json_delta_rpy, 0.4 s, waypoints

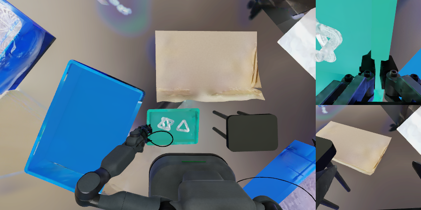R 295 -584 542, 73 38 -57, 46 -89 0, 101. L 275 289 166, 15 -25 -96, 3 97 -25, 6. Camera 548 275 1615, -10 -3 -99, 0 -100 3

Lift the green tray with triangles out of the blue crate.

{"left": {"position": {"x": 21.7, "y": -12.9, "z": -75.6}, "rotation": {"roll": 0.8, "pitch": 0.4, "yaw": -9.1}, "grip": 0.00}}
